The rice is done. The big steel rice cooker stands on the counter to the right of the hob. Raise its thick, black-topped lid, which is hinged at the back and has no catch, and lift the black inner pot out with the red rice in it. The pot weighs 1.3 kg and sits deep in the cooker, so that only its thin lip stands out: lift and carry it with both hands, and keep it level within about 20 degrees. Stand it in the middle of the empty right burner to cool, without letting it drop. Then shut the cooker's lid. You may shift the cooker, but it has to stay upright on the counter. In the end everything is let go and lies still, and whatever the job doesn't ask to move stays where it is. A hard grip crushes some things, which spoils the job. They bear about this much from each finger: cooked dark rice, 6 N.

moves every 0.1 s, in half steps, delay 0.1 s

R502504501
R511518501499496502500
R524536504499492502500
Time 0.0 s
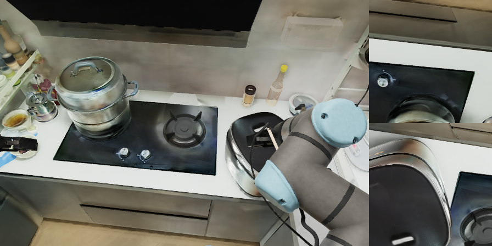C550 R559644350498587549400499497088 L389642346499588548400501497088

R539560506498486507500
R555584506498480509500
R567606505501476510500
R579622502504474514500
R588632497510472514500
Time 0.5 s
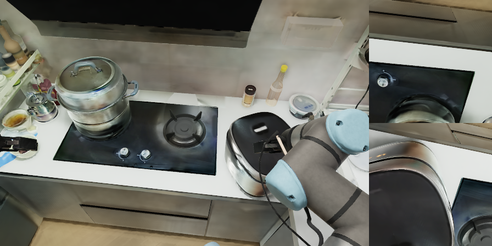C550 R565653351491588548401496489088 L389642346499588548400501497088

R593638492515472517500
R595638485523472515500
R596636481529474515500
R593630476534478512500
R590620472539482508500
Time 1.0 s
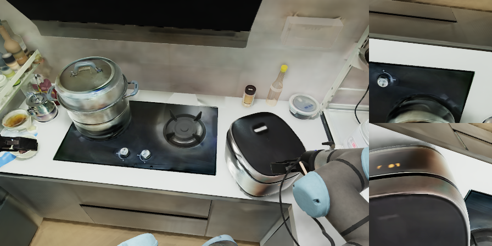C550 R579673350477582552404490474088 L389642346499588548400501497088

R586608471543488505500
R577594471542492501500
R569580471541496498500
R559566474536500497500
R550552479530500496500
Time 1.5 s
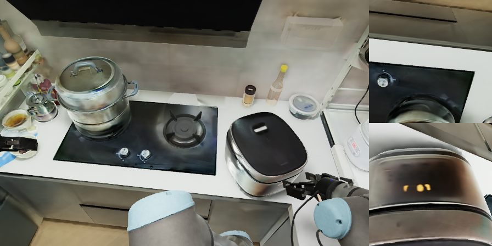C550 R592690345472568567406495466088 L389642346499588548400501497088

R537538484522502496500
R524524490515502496500
R513514494510502497500
R507508496
R504504499
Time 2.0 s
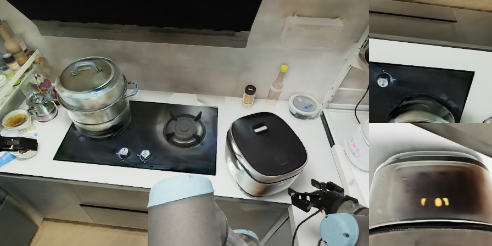C550 R596694343473562574406499466088 L389642346499588548400501497088

hold
hold
hold
hold
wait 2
R497510505498500501460
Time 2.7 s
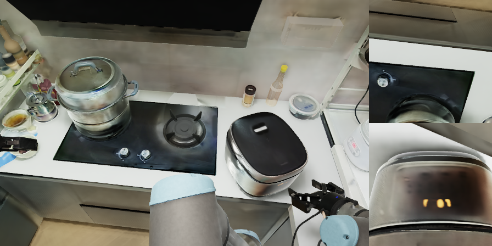C550 R597695343474561574406500467088 L389642346499588548400501497088

R495520512498500501460
R494530516498498501460
R492538519
R491540521500500500460
R492542523500500500469
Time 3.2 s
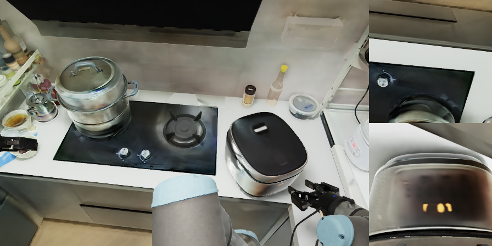C550 R596698345473562574406500466057 L389642346499588548400501497088

R492544523500500500483
R493540520500500500486
R491538521500500500492
R491538521
R491532521
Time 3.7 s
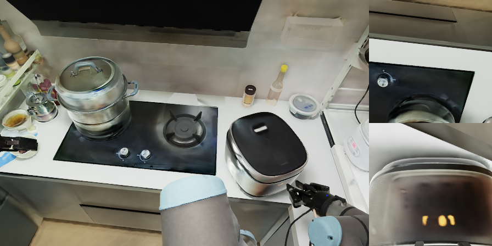C550 R595705348474562574406500466033 L389642346499588548400501497088

R491528521
R493520520
R492514519
R494506518
R494500516
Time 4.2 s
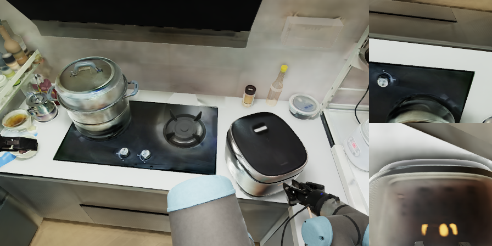C550 R594708351474562574406500466033 L389642346499588548400501497088

R493494514
R493490514
R495486512
R497482511
R498476509
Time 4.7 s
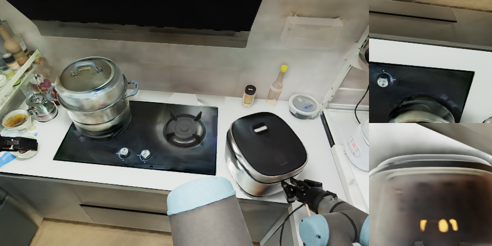C550 R593707353473562574406499466033 L389642346499588548400501497088

R498472507
R498464507
R498456507
R498452507
R498448507
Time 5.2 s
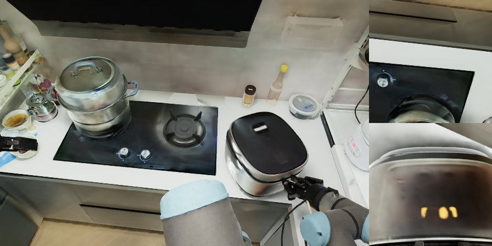C550 R593703354473562574406499466033 L389642346499588548400501497088

R498446507
R498446507
R496446509
R496446509
R495446512
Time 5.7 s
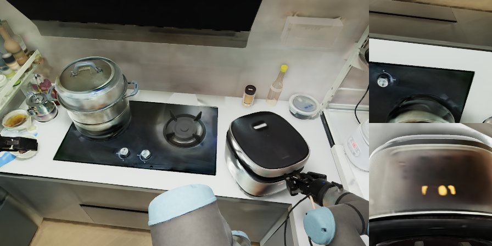C550 R593696355473562574406499466033 L389642346499588548400501497088

R495446512
R495446514
R495446514
R493446514
R494446516
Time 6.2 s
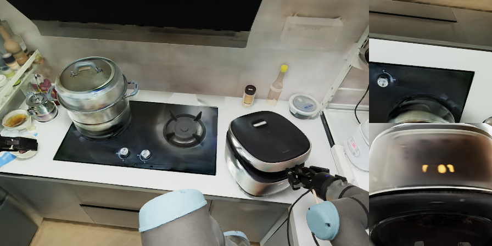C550 R592689356473562574406499466033 L389642346499588548400501497088

R492446517
R492448519
R492448519
R492450519
R491450521
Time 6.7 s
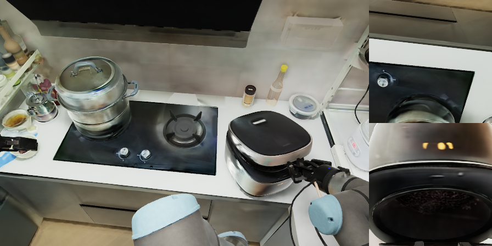C550 R591681359473562574406499466034 L389642346499588548400501497088

R491450521
R491450521
R492450523499500498500
R490450523498500499500
R490452523
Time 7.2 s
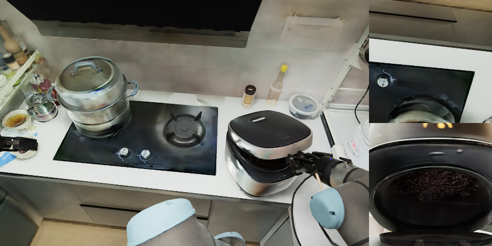C550 R590675361473562574406499466034 L389642346499588548400501497088

R490454525495500497500
R490456525493500498500
R490456525493500498500
R490456525493500498500
R491456527493500496500
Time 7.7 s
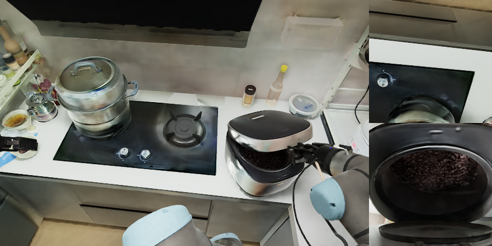C550 R588668365474565572406499467033 L389642346499588548400501497088

R489458528493500496500
R489458530493500496500
R489458530493500496500
R488460532493500498500
R488460532493500498500
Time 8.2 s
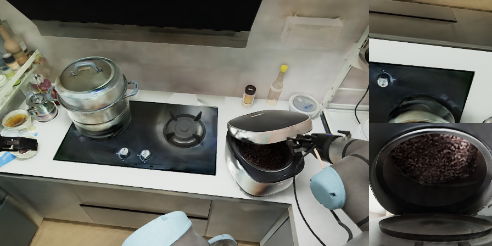C550 R587662369475568569406500467033 L389642346499588548400501497088

R488462532493500498500
R488462532493498496500
R488464534493498496500
R486464535493500496500
R487464537493500496500
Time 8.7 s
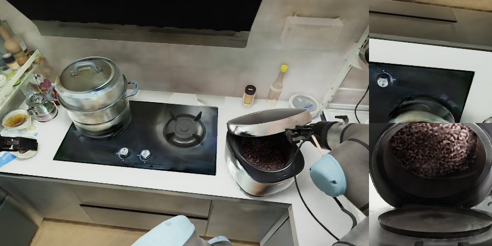C550 R585657374476571566406500466033 L389642346499588548400501497088

R487464537493500498500
R487466537493500498500
R487468537491500498500
R485468539491500496500
R485468539493500496500
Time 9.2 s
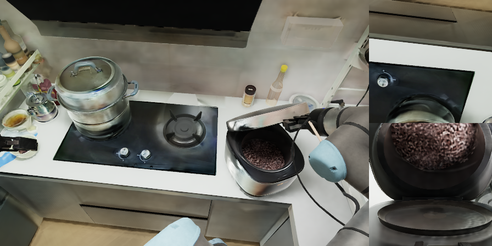C550 R584653379477574563406499466033 L389642346499588548400501497088

R485470539493500496500
R485470539493500496500
R484472540493500498500
R484472541493500498500
R484474541493500498500
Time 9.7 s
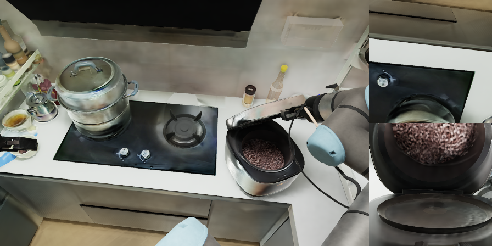C550 R581648385478577560406500467033 L389642346499588548400501497088

R484474541493500498500
R484476541493500496500
R484478541493500496500
R485478543493498496500
R483480544491498496500
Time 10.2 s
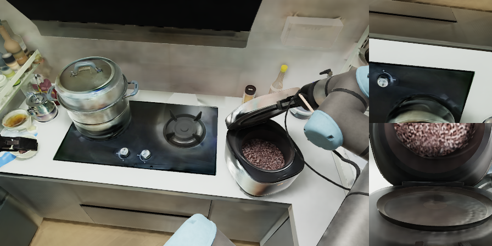C550 R579645391480579557406500467033 L389642346499588548400501497088

R483480544491498498500
R483482544491500498500
R483484544493500498500
R483484544493500498500
R483486546493500498500
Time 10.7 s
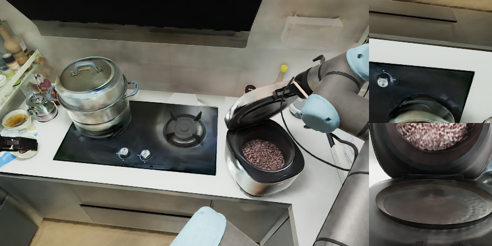C550 R577642398480582553406500466033 L389642346499588548400501497088

R483486546493500496500
R483488546493500496500
R483488546491500496500
R483490546491500498500
R483490544491500498500
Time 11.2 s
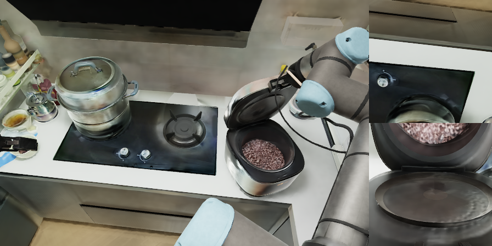C550 R575640404482584551406500466033 L389642346499588548400501497088

R483492544493500498500
R484494540493500498500
R486496535
R489496528
R491498521
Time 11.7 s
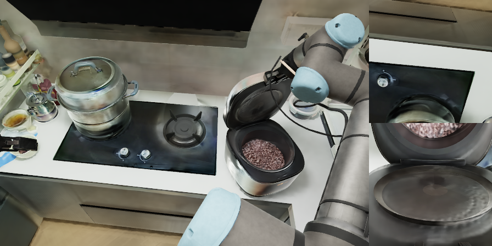C550 R572639411483586547406500467033 L389642346499588548400501497088

R494496510
R498496501
R503488489
R507480480
R509472471
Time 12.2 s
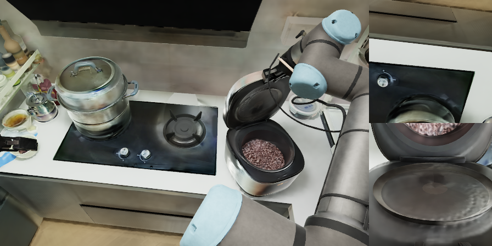C550 R572639411483587546406499466033 L389642346499588548400501497088

R512466466
R511464464
R511464464
R509470473
R506478482
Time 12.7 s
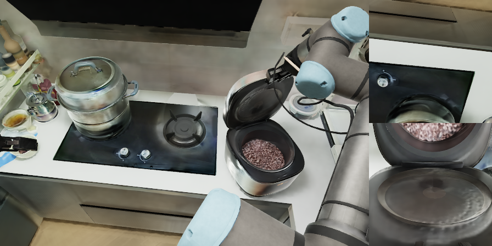C550 R573635407483587546406499466033 L389642346499588548400501497088

R503486489
R502490493
R501492496
R499494496
R499496498
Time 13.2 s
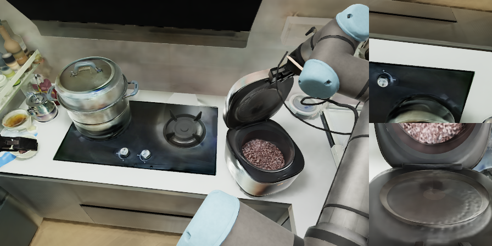C550 R574633405483587547406499466033 L389642346499588548400501497088

hold
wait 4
R510516499498504501500
R537556492494514500500
R573618481487532499500
R612684460482550501500
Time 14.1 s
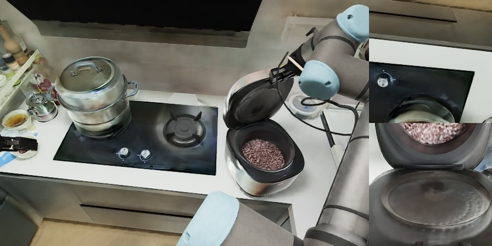C550 R576636405484587546405499469033 L389642346499588548400501497088

R637740433475566500500
R612702439480556501500
R614724416479562499500
R609732395479566499500
R582684412483552498500
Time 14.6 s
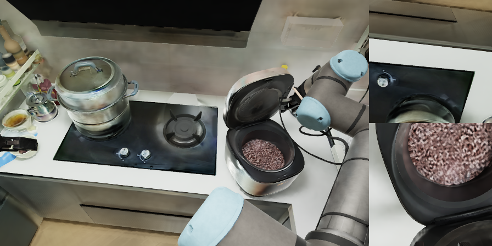C550 R593665397496592540400497496033 L389642346499588548400501497088

R576686397483554498500
R562668399485550498500
R547640411487542499500
R532600434491532498500
R517562456494520500500
